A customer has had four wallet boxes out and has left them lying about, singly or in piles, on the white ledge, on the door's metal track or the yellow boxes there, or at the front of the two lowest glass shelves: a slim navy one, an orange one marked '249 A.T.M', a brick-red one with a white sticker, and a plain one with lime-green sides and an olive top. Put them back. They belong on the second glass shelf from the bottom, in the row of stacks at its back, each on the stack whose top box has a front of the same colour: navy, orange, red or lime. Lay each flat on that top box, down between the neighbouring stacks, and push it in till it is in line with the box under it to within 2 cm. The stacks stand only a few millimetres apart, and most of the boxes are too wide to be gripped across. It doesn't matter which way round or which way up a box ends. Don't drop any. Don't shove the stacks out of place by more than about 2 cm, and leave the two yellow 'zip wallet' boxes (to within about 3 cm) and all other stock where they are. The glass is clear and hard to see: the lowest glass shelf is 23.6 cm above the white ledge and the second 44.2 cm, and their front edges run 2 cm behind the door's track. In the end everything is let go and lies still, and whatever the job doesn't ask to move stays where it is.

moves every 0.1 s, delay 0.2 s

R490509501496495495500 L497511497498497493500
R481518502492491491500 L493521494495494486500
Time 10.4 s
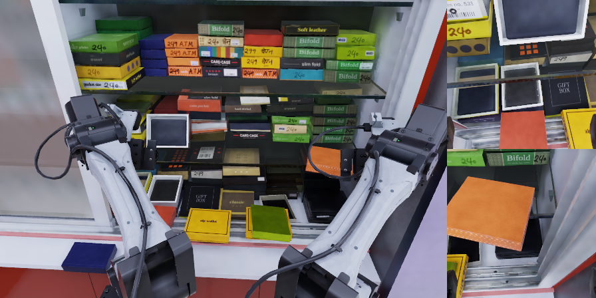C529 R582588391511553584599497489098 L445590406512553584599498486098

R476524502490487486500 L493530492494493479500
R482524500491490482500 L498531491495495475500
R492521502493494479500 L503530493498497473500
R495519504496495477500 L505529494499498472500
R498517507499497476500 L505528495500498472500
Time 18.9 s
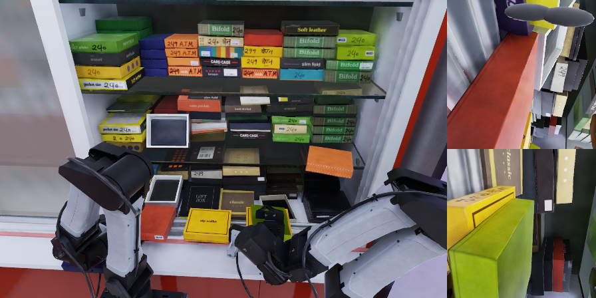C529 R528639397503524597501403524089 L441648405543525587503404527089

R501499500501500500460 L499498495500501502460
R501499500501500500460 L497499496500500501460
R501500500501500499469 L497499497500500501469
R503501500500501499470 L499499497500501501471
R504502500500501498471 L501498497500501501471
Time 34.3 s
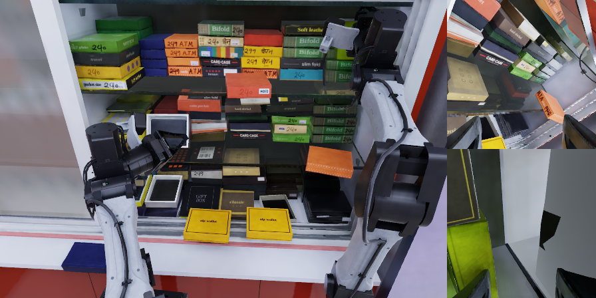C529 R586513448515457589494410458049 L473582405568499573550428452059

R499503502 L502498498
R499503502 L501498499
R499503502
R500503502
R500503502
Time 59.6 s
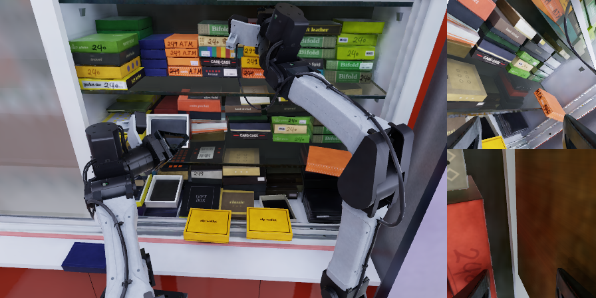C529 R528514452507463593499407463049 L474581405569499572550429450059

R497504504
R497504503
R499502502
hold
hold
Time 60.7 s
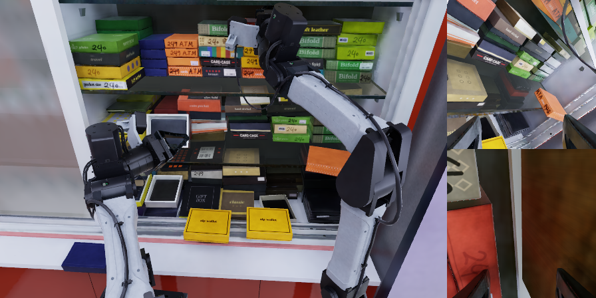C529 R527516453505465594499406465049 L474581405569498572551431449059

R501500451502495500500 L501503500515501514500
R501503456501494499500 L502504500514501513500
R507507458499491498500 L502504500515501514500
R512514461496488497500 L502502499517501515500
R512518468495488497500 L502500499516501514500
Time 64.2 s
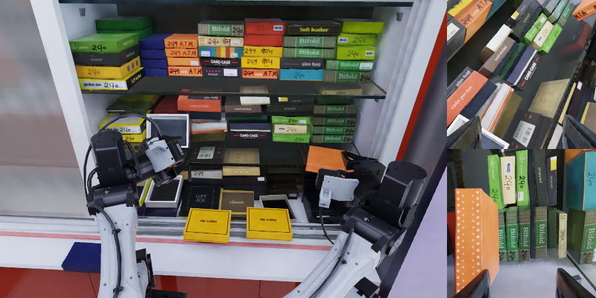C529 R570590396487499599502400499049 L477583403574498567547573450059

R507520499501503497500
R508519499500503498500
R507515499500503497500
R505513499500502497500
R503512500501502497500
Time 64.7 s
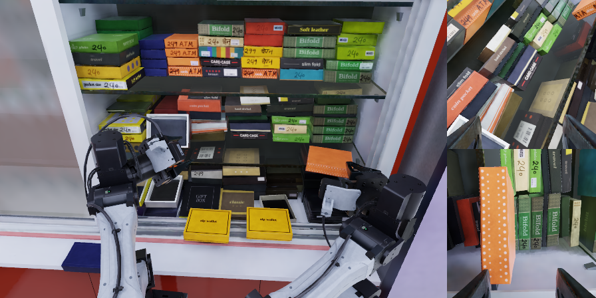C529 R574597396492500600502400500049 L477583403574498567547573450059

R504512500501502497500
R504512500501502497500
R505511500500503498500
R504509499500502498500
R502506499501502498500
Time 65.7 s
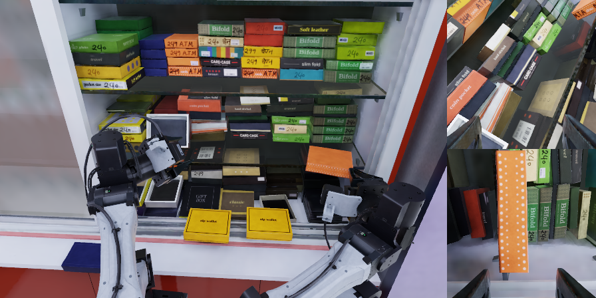C529 R577601395496500600501400500049 L477584404574499567547572449059

hold
hold
hold
hold
hold
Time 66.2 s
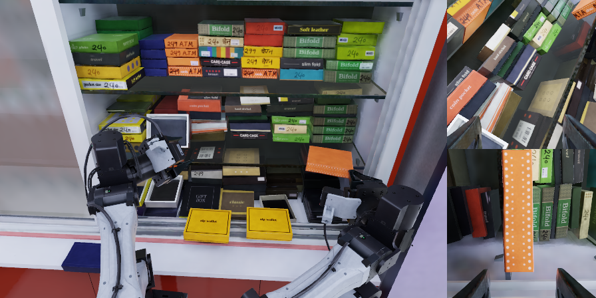C529 R577602395496499600501400499049 L477584404574499567547572449059

hold
hold
R507495502501504497526 L501501500506500505500
R515491505503509495526 L501502500512500510500
R513492514504507496514 L501502500517500515500
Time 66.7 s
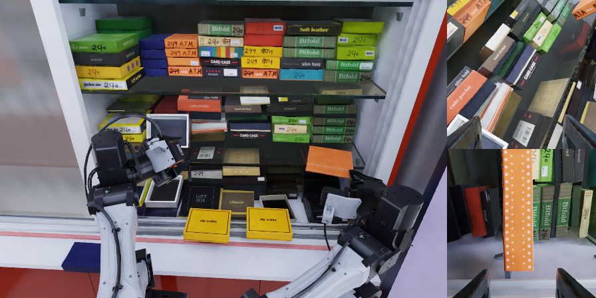C529 R577602396497499600500400499056 L477584404574499567547573449059

R510494522504505498500 L501502500521500518500
R507497527503503500500 L501501499522500519500
R508495525503504500500 L501502499521500518500
R510492519503505499500 L500501500518500515500
R508493514503505499500 L500501500515500512500
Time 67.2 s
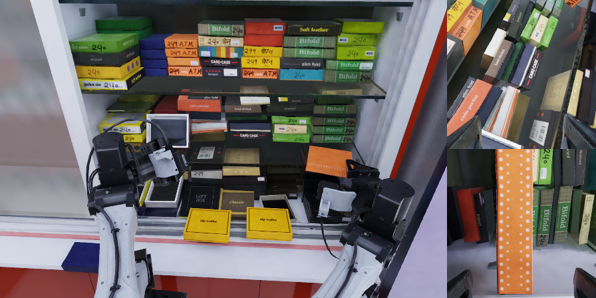C529 R577602403496497600498400497075 L478585403575499566533587463059

R504495511502503500500 L501500499512500510500
R501497510501501500500 L501500499510500509500
R501500509500500501500 L501500499509500508500
R501501509499500501500 L500500499508499507500
R499500508499499501500 L500500499507499506500
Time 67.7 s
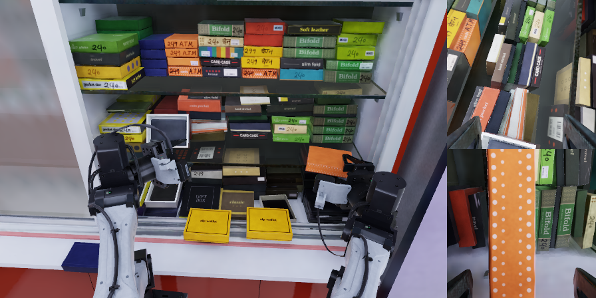C529 R577601408497497600499400497075 L478585403575500566521595476059

R498500508499498501500 L500500499507500506500
R499498506 L500501499505500505500
R500496504 L500501499504500503500
R500494502 L500500499502500502500
R500493502
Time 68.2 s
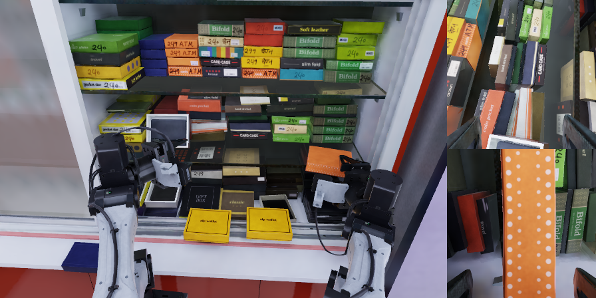C529 R576604411496500600501400500075 L479585403575500566515597483059

R500494502
R500494502
R501495501
R500494500
R500494500
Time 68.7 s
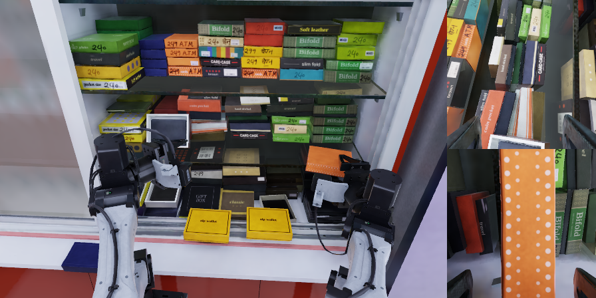C529 R576604411495500600501400500075 L479586403575500566514598484059

R500495500 L500498499
R500495500 L500498499
R500497500 L500498499
L500498499
L501497498
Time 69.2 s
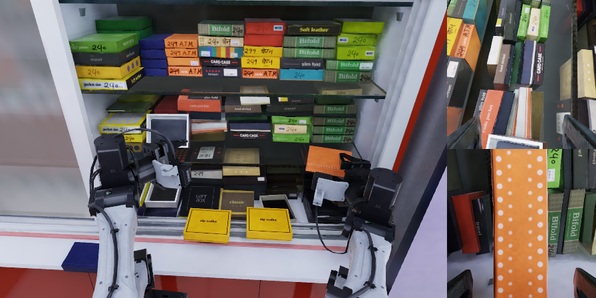C529 R576602411495499600500400499075 L479586403575500566514598484059

L501498499
L500498499
hold
hold
R500501500500500500460
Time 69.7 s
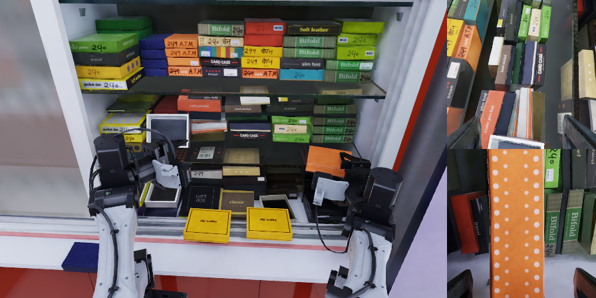C529 R576602411495499600500400499075 L479586403575500566514598484059

R500501500500500500460
R500501500500500500460
R500501500500500500463
R500501500500500500471
R500501500500500500472
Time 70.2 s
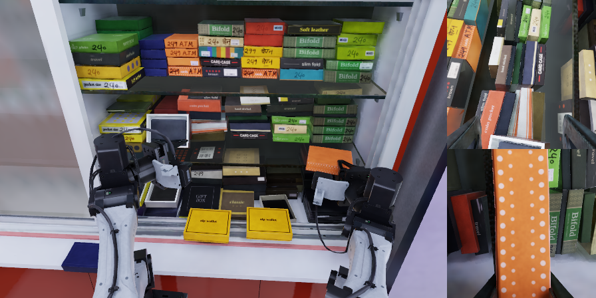C529 R576602411495499600500400499029 L479586403575500566514598484059

R500501500500500500472
hold
R494499498497498501490 L507489492502504499500
R489498495494496501490 L515478483503509497500
R486497494492495502490 L519471477504512496500
R470487495492489499490 L524463470505517494500
R456478497493483497490 L526459466504519493500
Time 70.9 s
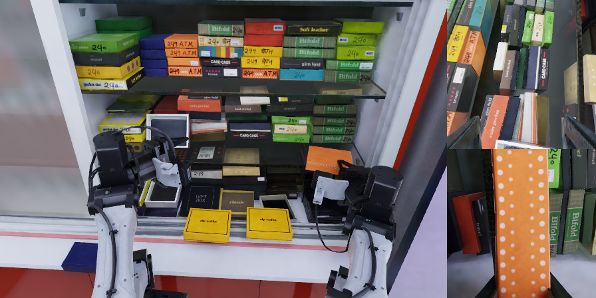C529 R576602411495501600502400501028 L481582401578498563514598486059

R451473496495481496490 L519469475503514494500
R456474495496483496490 L510482486501508496500
R464483496495486496490 L502495498499502498500
R466485497494487496490
R465482496495487496490 L500501502
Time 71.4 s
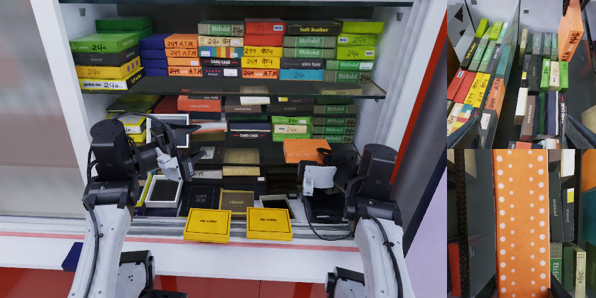C529 R558591409472506596498400506028 L488570390588490546516598490059

R467480495496487496490 L500501502
R467479494497487496490 L500501502
R466479494496487495490 L500501502
R466480494497487495490 L499501503
R466479493497487495490 L499501503
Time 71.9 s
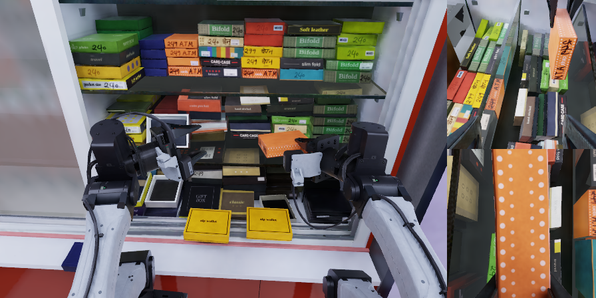C529 R543584407452513587493401511028 L489570390588490546517598489059

R467480492497487496490 L499501503
R467480491497487496490 L500502502
R479486493499491497490 L500502502
R483488494500493497490 L500502502
R485488494501494498490 L499502502
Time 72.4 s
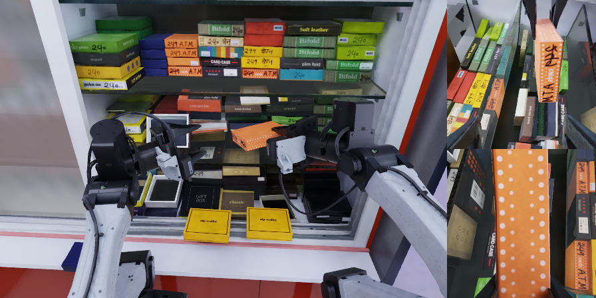C529 R528575404436519574487402514028 L488570390588490546517598489059

R483483494502493498490 L499502502
R484483495503494499490 L500502501
R489486496503495499490
R491488495502496499490
R493488495502497499490 L500502501
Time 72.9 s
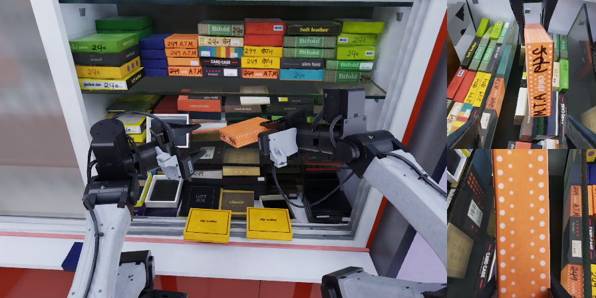C529 R522572402430521568484402514028 L488570391588490546517598489059

R492487495503496499490
R492489495503497499490
R493489496503497499490
R494490496503497499490
R498491497503498500490
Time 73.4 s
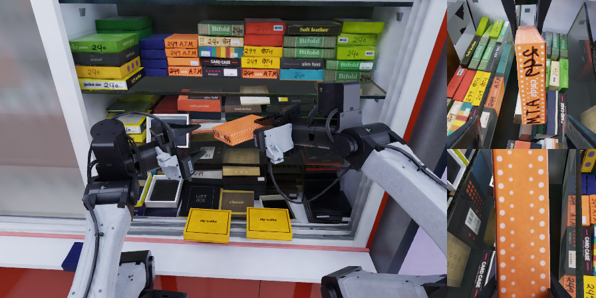C529 R518570402427522565483403514028 L488570391588490547517598488059

R499492497503499500490
R499492496503499500490
R500492496503499500490
R500492496503499500490
R500492497503499500490
R500494497
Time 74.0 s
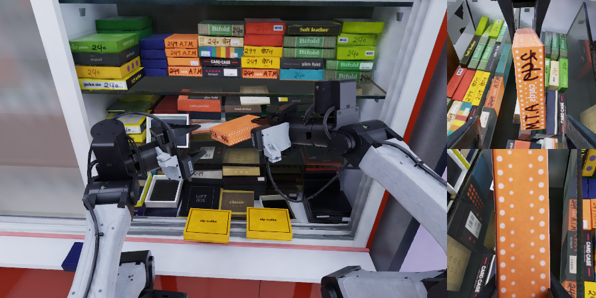C529 R517570402427523564482403515028 L488570391588490547517598488059

R500497497
R500499498
hold
hold
hold
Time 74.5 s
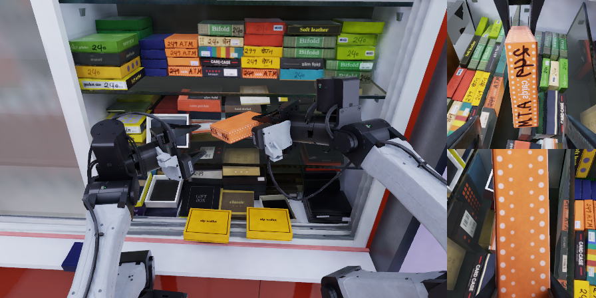C529 R517568401427521564482402512028 L488570391588490547517598488059

hold
L508500505499500498500
L517500509498501496500
L522499514498500496500
L518498520499495497500
L513494521501492498500
L505491515503492498500
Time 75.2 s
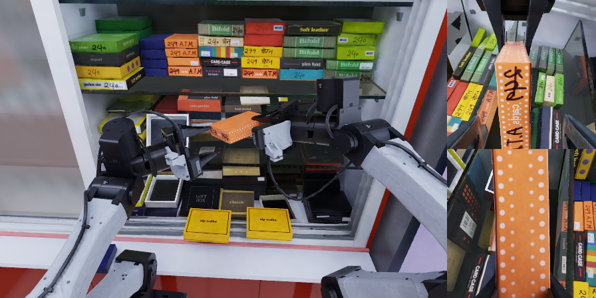C529 R517568401426521564482402512028 L495572392591490540519597482059

L503488511505493498500
L503484507506495497500
L505484505506497498500
L506483504506498498500
L505482503507498497500
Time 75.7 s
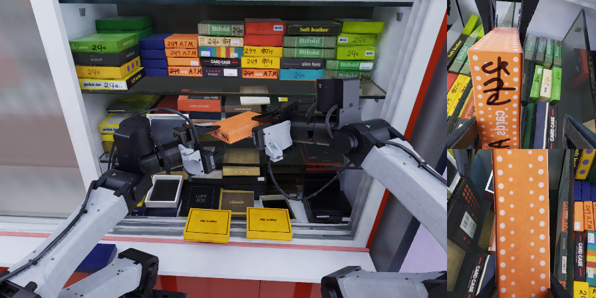C529 R517568401426521564482402512028 L500574397589492545519596480059

L505481502506498497500
L505481501506499497500
L502481500506499497500
L499481499506499497500
L498481497506499497500
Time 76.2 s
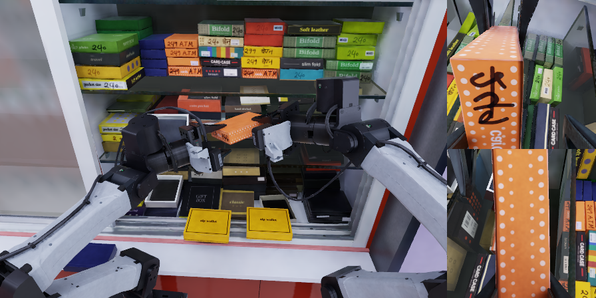C529 R517568401426522564482402512028 L503574400588492546519596480059

L497481496506500497500
L498481496506500497500
L498481495506501497500
L498483495506501497500
L498487497505500498500
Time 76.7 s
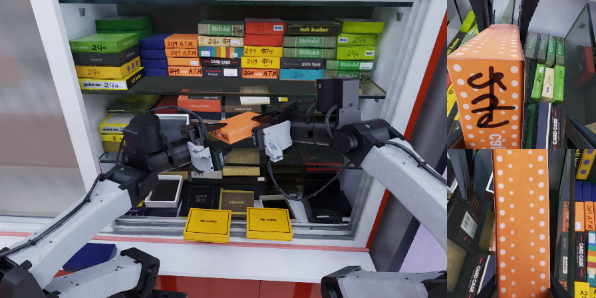C529 R517568401426522564482402512028 L503573400588491547519596481059

L499493497503501499500
L500496497
L500498498
hold
hold
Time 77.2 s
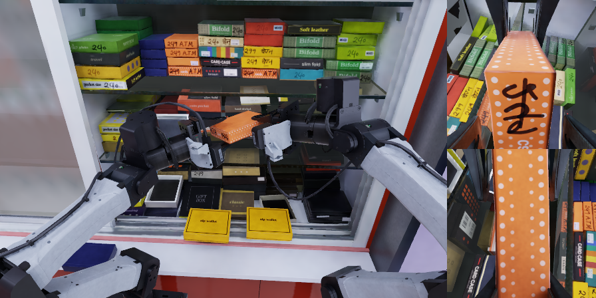C529 R517568401426521564482402512028 L503569399588487546521597486059

hold
hold
hold
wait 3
L499501500499499500460
L499501500499499500460
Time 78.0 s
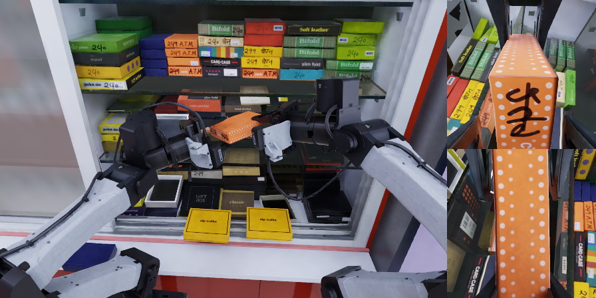C529 R517568401426521564482402512028 L503569399588487545521597486059

L499501500499499500460
L500500500500500500472
L500500500500500500472
L500500500500500500473
L500500500
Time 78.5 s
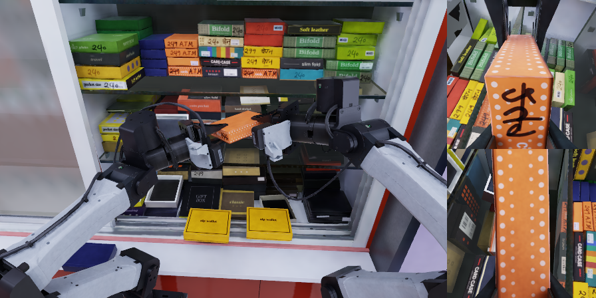C529 R517568401426521564482402512028 L503569398588487545521597486028

hold
R500501500500500499540
R500501500500500499540
R500501500500500499535
hold
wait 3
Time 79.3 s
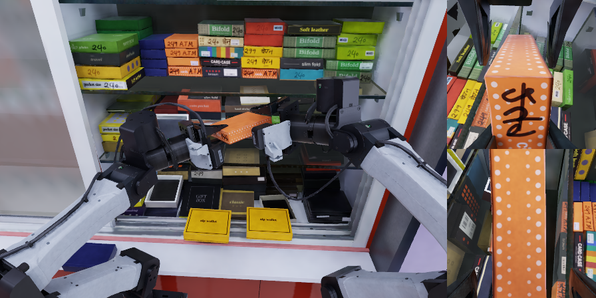C529 R517568401426521564482402512069 L503570399588488545521597485028

hold
R511497490
R523493481
R529490475500500500500
R531487474497500499500 L500497498
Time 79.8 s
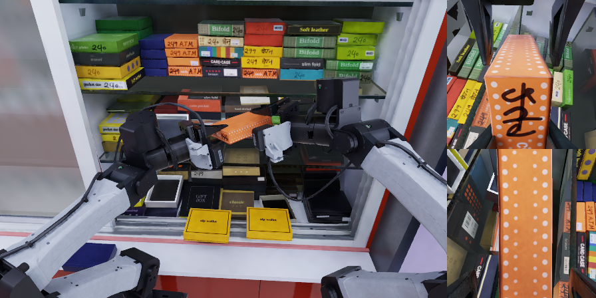C529 R519569401427523564481403513069 L503570399588488545521597485028

R528490477492499498500 L501496496
R524498487486500498500 L501487484503500500490
R517510496480499498500 L500478474506500500490
R507516499479497500500 L499478474506500500490
R500519499479497502500 L494476482505495502490
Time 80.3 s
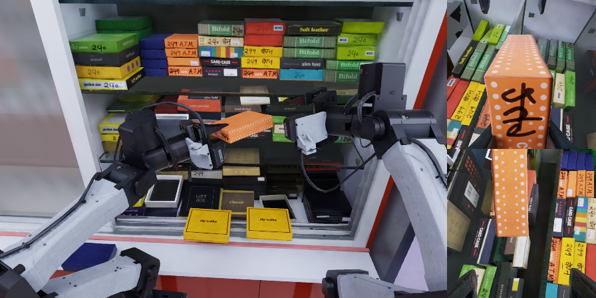C529 R535561396436525572481403516069 L503567396589487544521597487027

R497518498481497503500 L490475489504491503490
R495515498482498503500 L489476493502489505490
R491516501482498503500 L486474504502485505490
R486519502481498504500 L484475516501481506490
R484521503480498504500 L486478524500479507490
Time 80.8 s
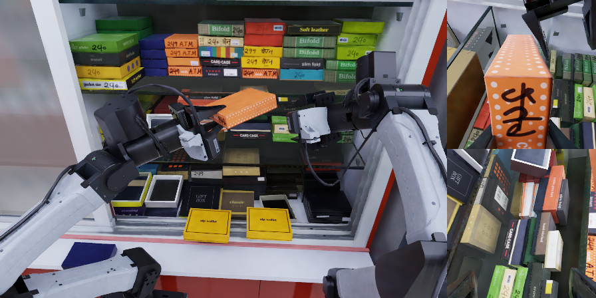C529 R536566399436541564480410538069 L501551384588478543525597498027

R479522504480499503500 L488483532498477508490
R474524505479500502500 L489486536497477509490
R475522505481500501500 L489490534497479508490
R474522505482502500500 L487493533496480508490
R471521504483503500500 L484495533496480507490
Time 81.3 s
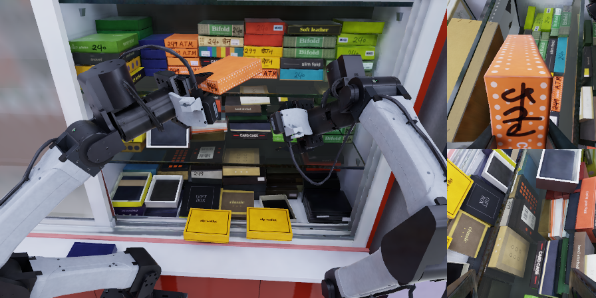C529 R527576402431555548477421558069 L495536391576479562522597506027

R467520502484502500500 L483495532496480506490
R466519503485503499500 L483497530496481506490
R465519503486504498500 L482499530496481506490
R463518502487504498500 L480500529496481506490
R462515501488505499500 L478500529496481506490
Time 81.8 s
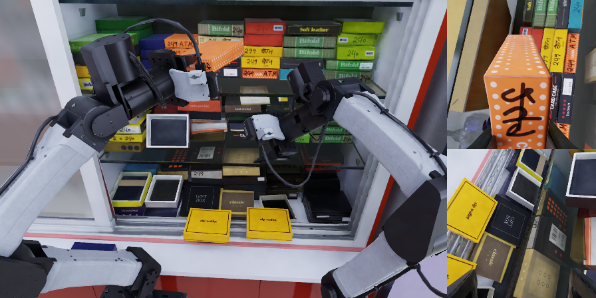C529 R514585402433566533473436572069 L488530401559483579516598508027

R461513501489506499500 L478500528496481506490
R461511500490505499500 L477499527496482506490
R460510499491506499500 L478497527496482506490
R460510497492506499500 L478496527496482505490
R462508496492506499500 L480496525496483505490
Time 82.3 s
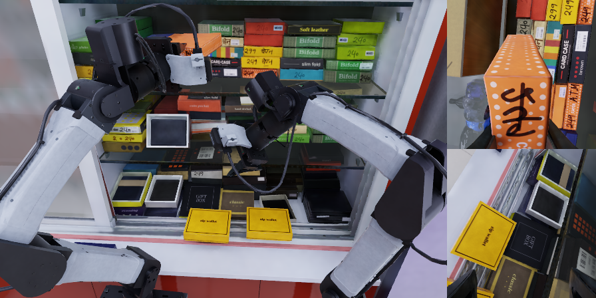C529 R498593399437574523469449580069 L479527411539488591510599509027

R473504499495506500500 L485500519496488504490
R477502501496506501500 L487501517496489504490
R480502499496505501500 L489500514497491504490
R478501498496504501500 L489498513498491504490
R480502498496503501500 L491499513498492503490
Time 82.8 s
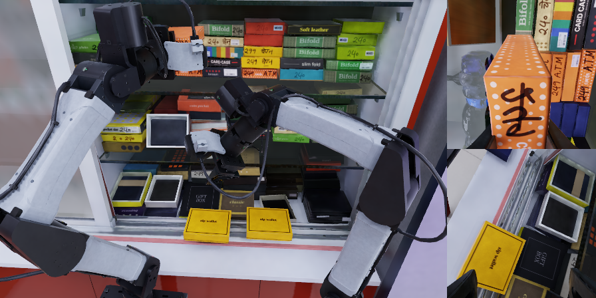C529 R486597397440578519470456585069 L473523419522492597506600507027

R483502499497503501500 L492501511498493503490
R486501499498503502500 L494502509498494503490
R487500499498503502500 L494502508498495503490
R487499499498502502500 L495503509498495503490
R486501499498502501500 L494500507498495502490
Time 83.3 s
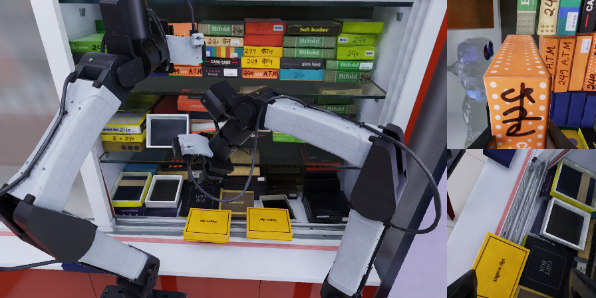C529 R481599395442579518471459587069 L470522424514493599503600506027

R486501499 L495499506499496502490
R490500499 L497501506498497502490
R493498501 L498504505498498502490
R495497502 L500505504498499502490
R495497501 L500505503
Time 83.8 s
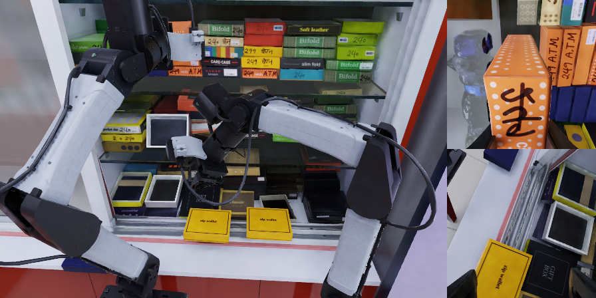C529 R478600394442580518472461588069 L469521426509494599502600506027

R495497501 L500504503
R495497501 L500505503
R495498501 L500504502
R496499500 L500503502
R498500499 L500502501
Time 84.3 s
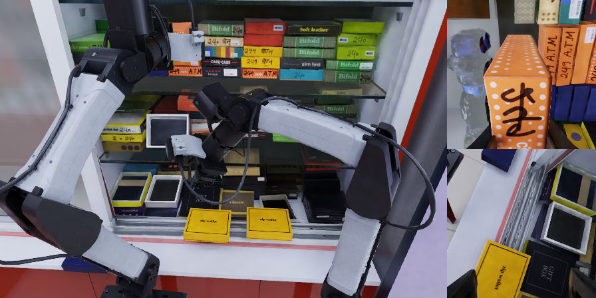C529 R477600395442579518473460588069 L469522426509495599502600505028

hold
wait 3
R486505498497501501500 L501500506
R471510498495503501500 L501499512
R460514497493505501500 L501499517501501500490
R457518499493507501500 L503496517502502500490
